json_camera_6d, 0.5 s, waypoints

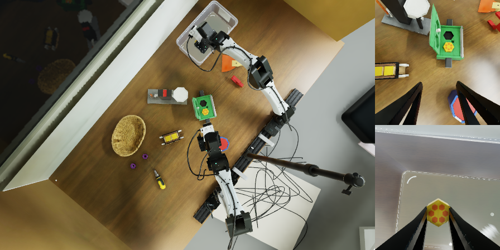R 60 -448 1405, -37 -23 90, 59 -80 4, 33. L 92 43 1276, -16 -50 85, 96 -28 2, 57. Camera 1424, 0 -6 -100
{"right": {"position": [0.060, -0.448, 1.405], "rotation": [-0.715, -0.550, -0.431, 0.594, -0.803, 0.040], "gripper": 0.033}, "left": {"position": [0.092, 0.043, 1.276], "rotation": [-0.233, -0.821, -0.522, 0.959, -0.284, 0.019], "gripper": 0.057}}

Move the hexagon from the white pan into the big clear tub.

{"right": {"position": [0.051, -0.440, 1.429], "rotation": [-0.720, -0.545, -0.430, 0.587, -0.809, 0.041], "gripper": 0.000}, "left": {"position": [0.092, 0.043, 1.276], "rotation": [-0.233, -0.821, -0.522, 0.958, -0.285, 0.021], "gripper": 0.058}}
